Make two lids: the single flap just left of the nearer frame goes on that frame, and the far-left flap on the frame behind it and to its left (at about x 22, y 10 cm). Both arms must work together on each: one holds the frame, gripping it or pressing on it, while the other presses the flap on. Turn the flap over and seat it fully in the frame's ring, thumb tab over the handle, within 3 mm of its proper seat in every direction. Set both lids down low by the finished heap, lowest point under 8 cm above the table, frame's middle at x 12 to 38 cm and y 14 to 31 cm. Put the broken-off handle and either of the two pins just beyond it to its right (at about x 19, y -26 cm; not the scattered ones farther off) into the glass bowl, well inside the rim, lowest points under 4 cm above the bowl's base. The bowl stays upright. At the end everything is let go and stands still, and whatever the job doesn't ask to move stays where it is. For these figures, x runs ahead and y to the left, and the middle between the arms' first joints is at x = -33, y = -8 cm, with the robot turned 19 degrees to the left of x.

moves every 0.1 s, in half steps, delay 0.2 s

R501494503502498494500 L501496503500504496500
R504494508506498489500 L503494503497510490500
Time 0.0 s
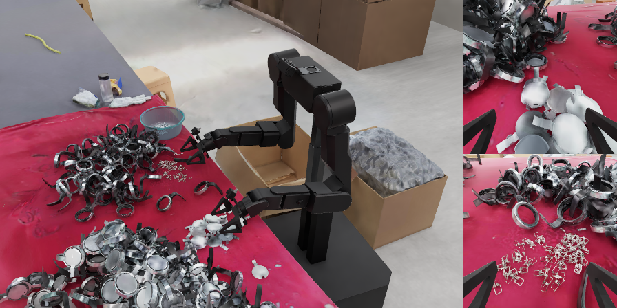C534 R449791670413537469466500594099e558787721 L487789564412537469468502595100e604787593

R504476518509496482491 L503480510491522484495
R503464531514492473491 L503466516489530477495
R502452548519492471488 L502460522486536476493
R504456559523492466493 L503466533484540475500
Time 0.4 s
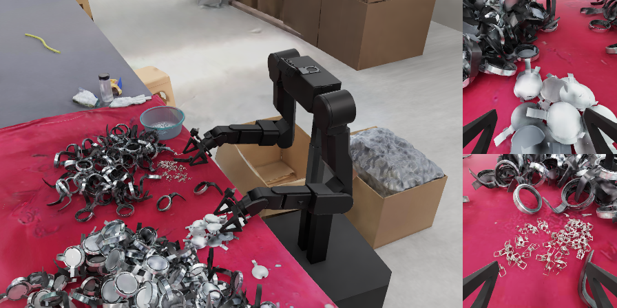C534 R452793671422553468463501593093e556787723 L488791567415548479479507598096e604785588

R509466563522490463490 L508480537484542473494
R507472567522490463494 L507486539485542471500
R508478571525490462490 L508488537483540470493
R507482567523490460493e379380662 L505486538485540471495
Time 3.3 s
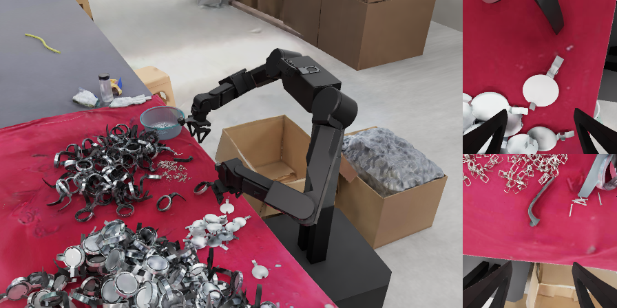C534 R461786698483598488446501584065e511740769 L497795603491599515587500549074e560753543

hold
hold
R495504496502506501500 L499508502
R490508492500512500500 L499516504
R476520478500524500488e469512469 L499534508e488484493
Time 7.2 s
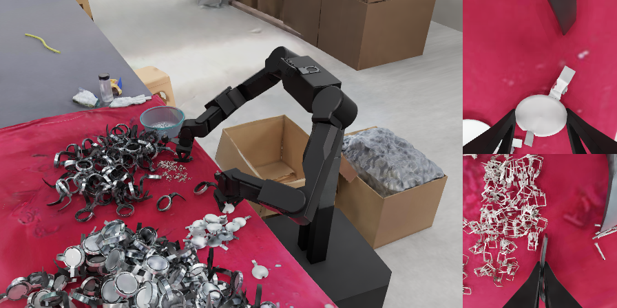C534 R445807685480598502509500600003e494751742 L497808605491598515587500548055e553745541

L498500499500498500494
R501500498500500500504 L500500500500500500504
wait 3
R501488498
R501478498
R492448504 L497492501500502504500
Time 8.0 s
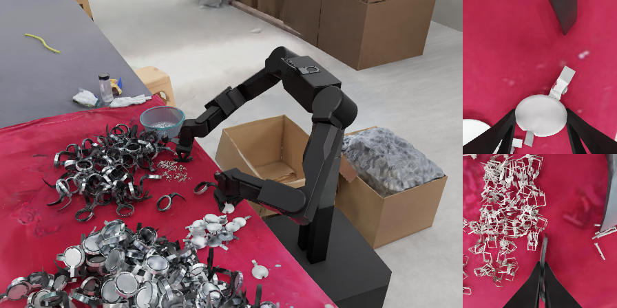C534 R445807685480598502510500600003e494751743 L497808605491598515587500549055e553745541

R488424515 L496482500504502508500
R473404539500500506500e471416545 L493462502508506520500e513476477
R467400554500502506500e474404554 L491442507512512530500e521472472
R456406584504504508500 L486422510513518539500
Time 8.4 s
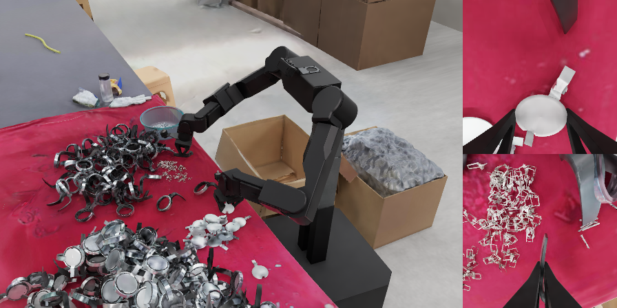C534 R444799687483599501512501599003e491745745 L496807605488598517588502548055e554744539

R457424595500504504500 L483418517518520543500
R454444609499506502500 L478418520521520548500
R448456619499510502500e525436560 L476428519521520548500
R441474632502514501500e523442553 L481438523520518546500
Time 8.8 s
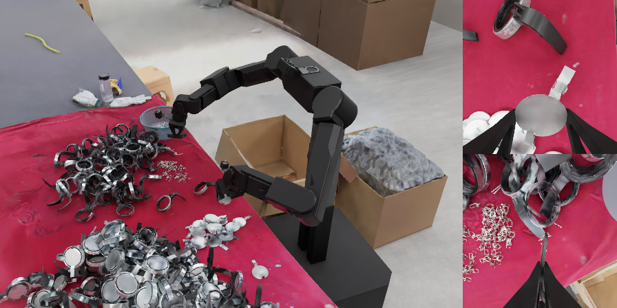C534 R437784702481598502513500599003e490730756 L492794606464588530589523539055e560740534

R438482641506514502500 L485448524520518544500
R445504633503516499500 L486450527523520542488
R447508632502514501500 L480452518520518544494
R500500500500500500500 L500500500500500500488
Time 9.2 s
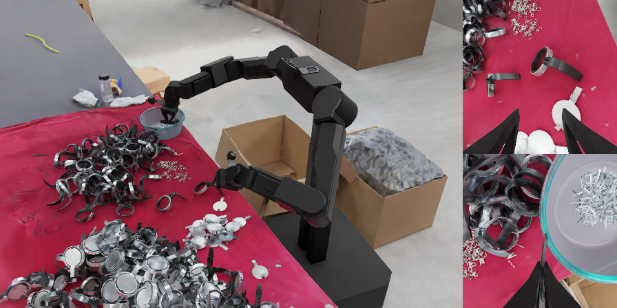C534 R425779724480598503517501598003e494722765 L487781611443566549582548531045e566738531

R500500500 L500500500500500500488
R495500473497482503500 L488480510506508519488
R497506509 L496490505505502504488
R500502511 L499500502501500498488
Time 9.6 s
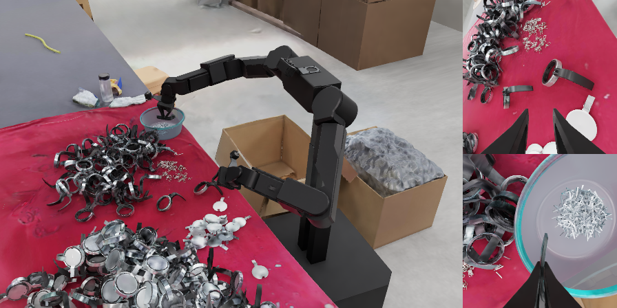C534 R421779731479598503517501598003e496720767 L485778612438556555577557529026e568739530

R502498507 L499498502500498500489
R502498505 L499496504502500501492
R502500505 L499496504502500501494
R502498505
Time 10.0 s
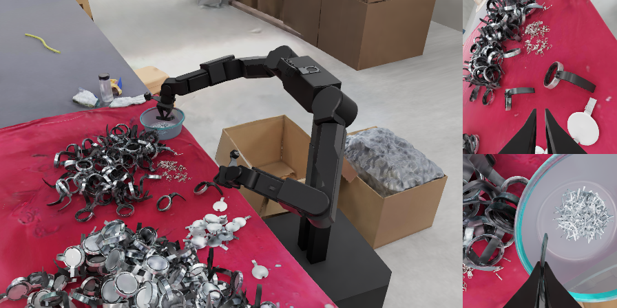C534 R421780731479598503517501598003e495721767 L485777612438555555577557529006e568739530

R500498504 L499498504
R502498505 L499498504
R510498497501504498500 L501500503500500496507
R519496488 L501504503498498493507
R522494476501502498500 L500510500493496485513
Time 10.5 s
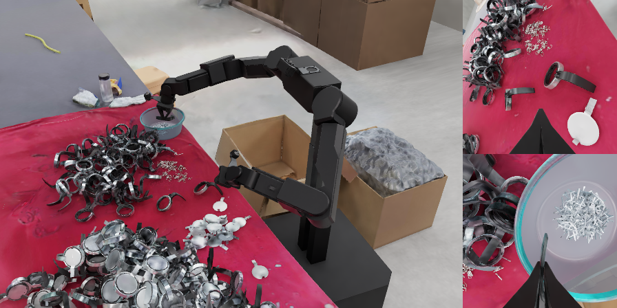C534 R421780732479598503519501598003e495721767 L485777612438556555577557529000e568738530

R525490467 L502516501489496477510
R495500524502500501500 L498518499483494470520
R469508578500500500500e508478514 L499530502480492461516
R463530608501512498500e507484511 L500534506479494458525
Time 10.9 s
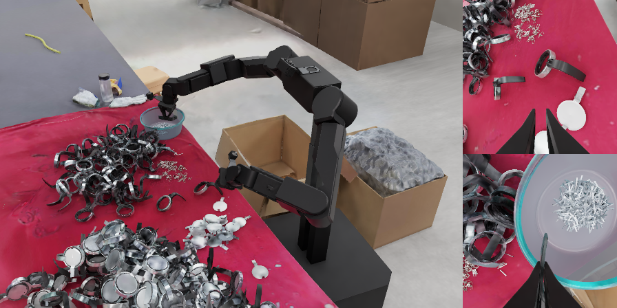C534 R423779730481598504522501597003e495720767 L487781609445569547584546529015e566737530

R465538617506516500500 L497536501479492458517
R482558566503510499500 L496536500479492458524
R494576534501506498500 L499536502479492458517
R504586506 L495530502483494466519
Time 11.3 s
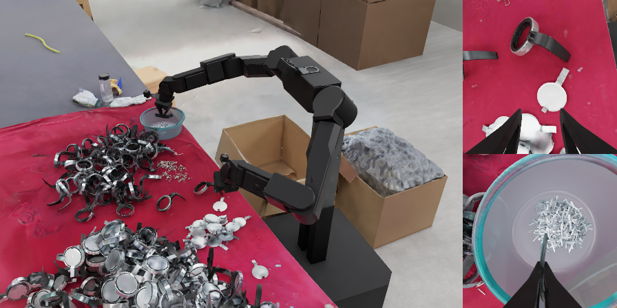C534 R417784746479598505525500597003e496720768 L490789606469590531593522531046e556736534

R510582502498502495500 L494526504487494472511
R508558503 L492518504490496481509
R507542505 L490510509493500489500
R506526502 L493502512
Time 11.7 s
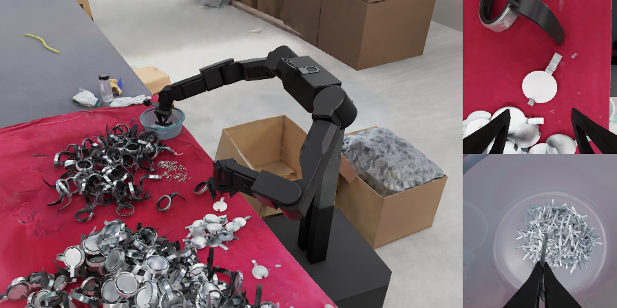C534 R416798748480598505526500597003e495725764 L491795604491598518594503534069e547735538

R507520498 L491498514e477478504
R505514498 L493496512e480478503
R505510498 L493494506
R505508498 L495498509
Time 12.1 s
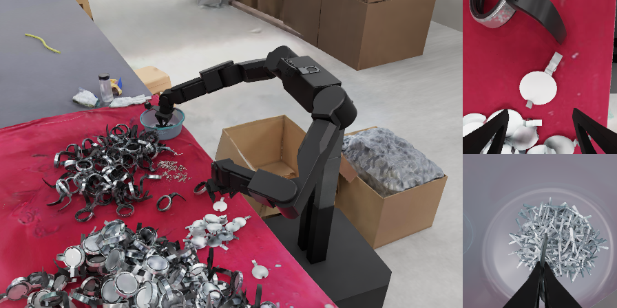C534 R416802748480598506527500596003e494727763 L491796605495599516594499535071e544734539

R505508498 L497498509
R505508498 L497498509
R505508498 L497498509
R505508498 L497498509
R505508498 L497498509
R506506496 L497498509
R506506496 L497498509
R503506497 L498500506
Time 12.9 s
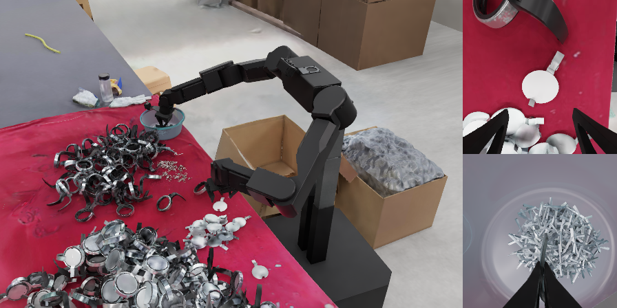C534 R416802748480598506527500596003e494727763 L491796605494599516594500535071e543732539

R503504497
R503504497
R503504497
R503504497
R503504497
R503504497
hold
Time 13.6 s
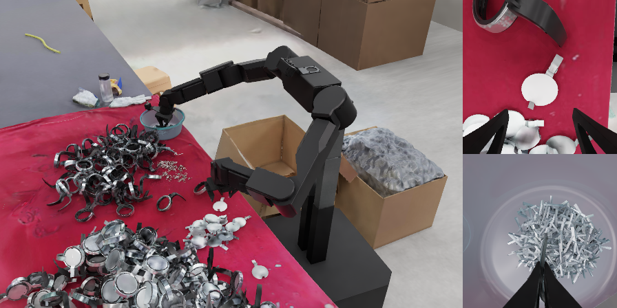C534 R416803748480598505527500596003e494727763 L491796606494599516594500534071e543733539

hold
hold
hold
R498498499500500500517 L499508502
R500498500500500500517 L499516504
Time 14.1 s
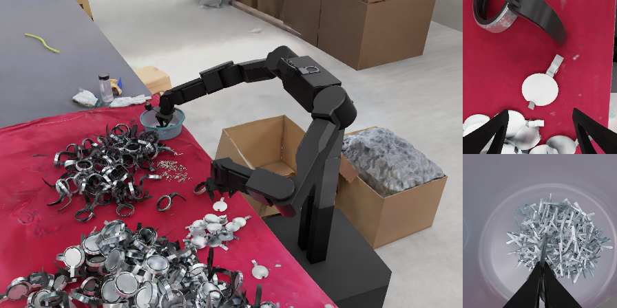C534 R416803748481598505527500596003e495727763 L491796606494599516594500534071e543733540

R498490499500500500512 L497534508
R498482499 L500548511
R497448501 L509554512
R496418500497496501500 L514554509
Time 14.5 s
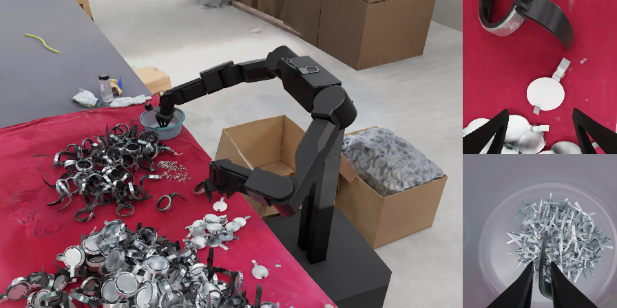C534 R417803748481598505527500596018e495727763 L488798606492598516594502534071e542733541

R492382499494492504500 L511540506e497512509
R491362495492494505500 L509530505
R506378460479486505507 L508518503
R519398430469480503507 L504512501
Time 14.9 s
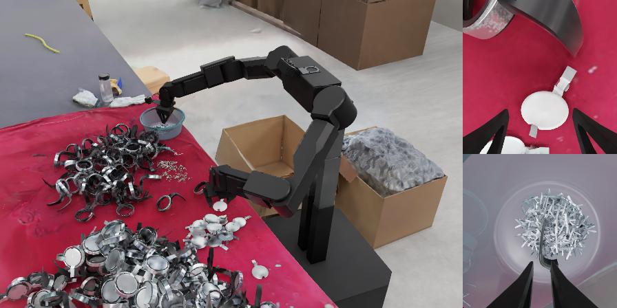C534 R419790748485599502525502597018e496722767 L489806608494598516594500534071e540736543

R538426408464474500507 L506508502
R548440392458472499500 L506508502
R560454390456472497506 L508506503
R563458391459470496500 L508506503
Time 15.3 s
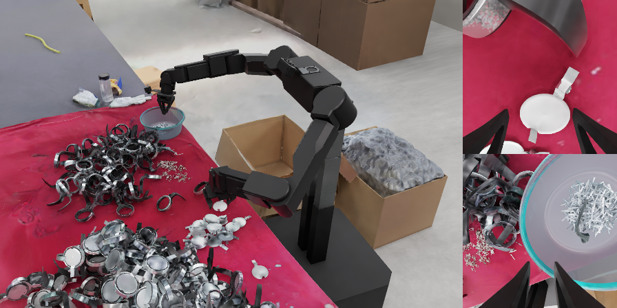C534 R423772732487596474514528595026e500716773 L488807608494598516594500534071e540736544

R559458392458470497505 L508506503
R560462388456472497500 L508506503
R562476384456472497500 L508506503
R565484375455470496500 L508506503
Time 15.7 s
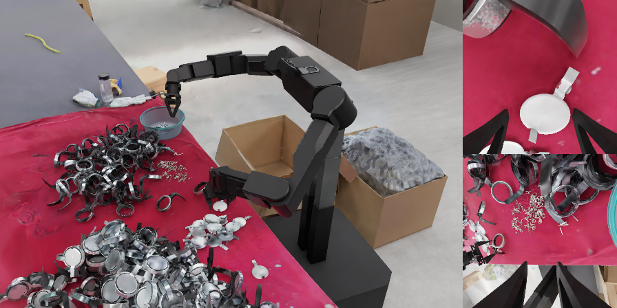C534 R436764709499582442498558582032e504719774 L488807608494598516594500534071e540736544

R566490377455470494500 L506506502
R566490379455470494500 L504504501
R566490379453472494506
R566490379453472494506e498600435
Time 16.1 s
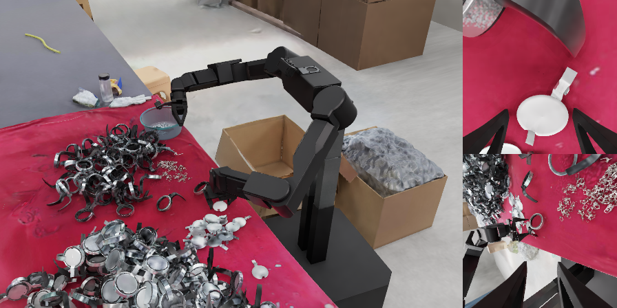C534 R448760685516558420487581556032e503729770 L489807608494598516594500534071e540737544

R565496381457474495500e500606423
R563498376459478496500
R555510390471482498500
R549520401482486498500
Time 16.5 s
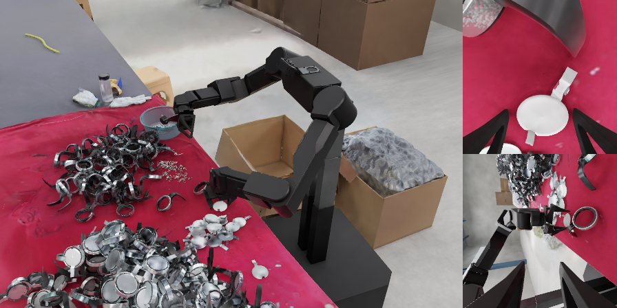C534 R460758661533528410484596523037e503747757 L489808608494598516594500534071e540737544

R536524432492492497500e506550443
R522524457498496499500e511538459
R506512485
R496508499
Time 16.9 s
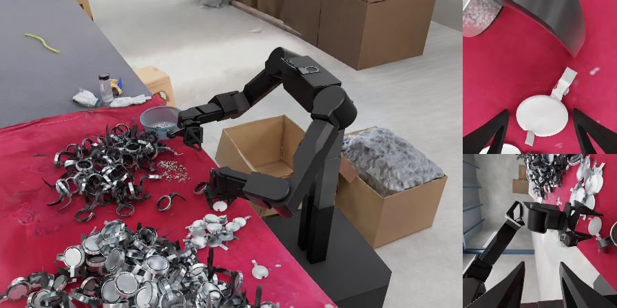C534 R470760643542515411483598508037e502758744 L489808608494599516594500534071e540737544

R494506504
R493508506
R494506504
R494508504
R494506504
R494506504
R493506506
R494506504
R494506504
R494506504
R494506504
R494506504
R494506504
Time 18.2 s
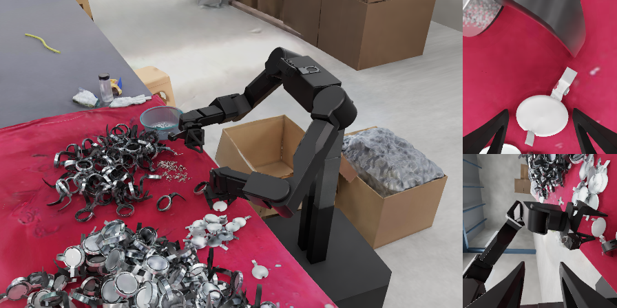C534 R471760641543514411483598507037e503761742 L489808608494599516594500534071e540737544

R497504503
R497502503
hold
hold
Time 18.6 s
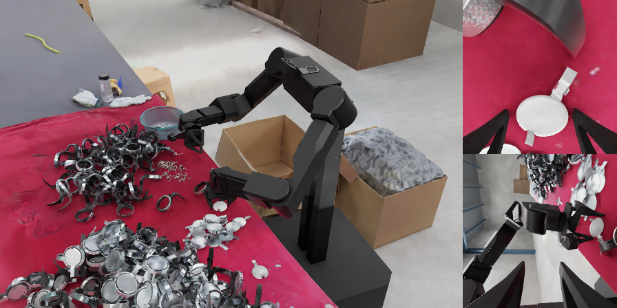C534 R471761641542515411483598508037e503761742 L489808608494599516594500534071e540737544

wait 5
L500500500499500502494
L500500500499500502494
L501498503502500501488
L503498503502500501488
L502498501500500500488
L502498501500500500488
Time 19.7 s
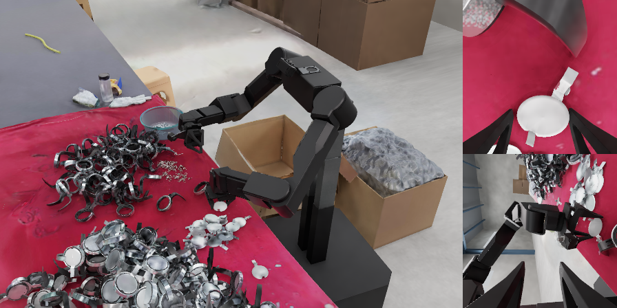C534 R471761642542515411483598509037e503760743 L489808608494598516594501534059e540737544

L502498501500500500488
L502498501500500500494
L502498501502500501494
L502498501502500501494
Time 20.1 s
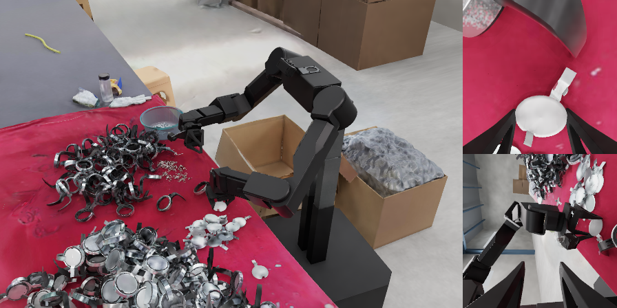C534 R471761642542515411483598509037e503760743 L489808608494598516594501534055e540737544

L502498501500500500504
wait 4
L500488500504502506500
L497480501507504511500
L497452501512510526500
L496430494519512537500
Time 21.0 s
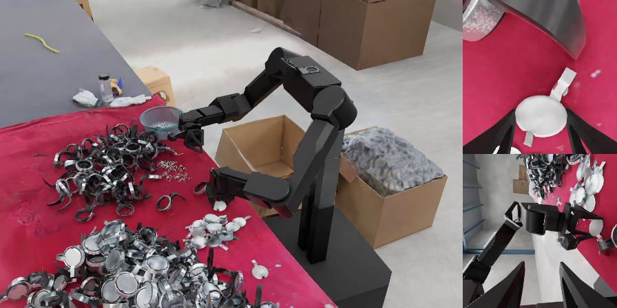C534 R471761642542515411483598509037e503760743 L489807609492598518594502533055e541737543

L497420490523512542500
L494422498522514544500
L495432507525516543500
L491440507524516545500
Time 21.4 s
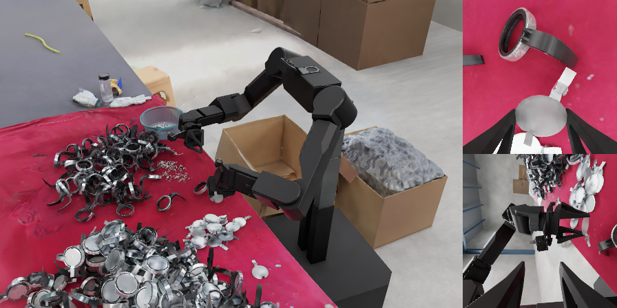C534 R471761642542515411483598509037e503760743 L485795610468589533593524527055e549735537

L490446503522514544500
L490448503523514542500
L489446502523512542500e547516489
L485448499522512544500e543520494
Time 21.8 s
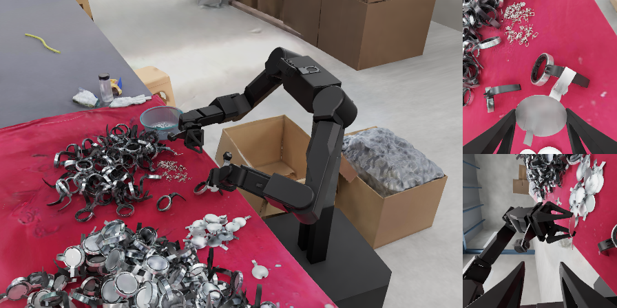C534 R471761642542515411483598509037e503760743 L482783614447566553584550522055e557735533

L485454505523512542500
L480460503521512542500
L470468506523512542500
L459484506522510540500
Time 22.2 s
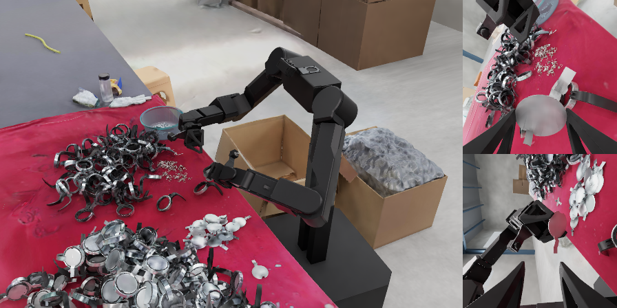C534 R471761642542515411483598509037e503760743 L479772619437534570566572523055e563740533

L454488520522510540500
L451486523523510541500
L453490517522510538500
L453494512519508535500
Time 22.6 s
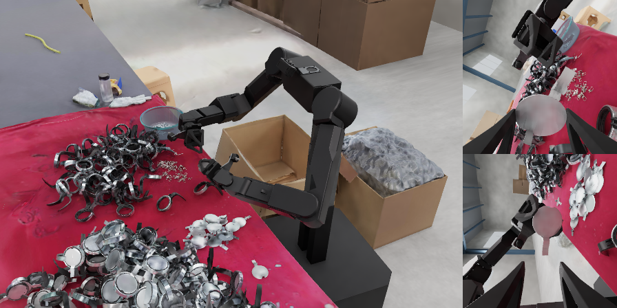C534 R471761642542515411483598509037e503760743 L473765623440500580542585531055e561747538

L462500505513504524500
L468504499506500513500
L484504492
L490504492
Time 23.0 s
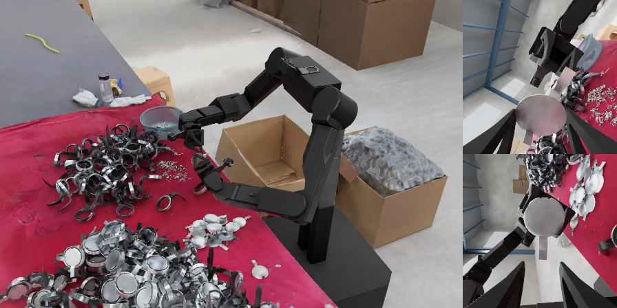C534 R471761642542515411483598509037e503760743 L467762628450476583525588540055e554754547

L494500493
L496498494
L495498496
L495498496
L495498496
L495498496
L495498496
L495498496
L497498497
hold
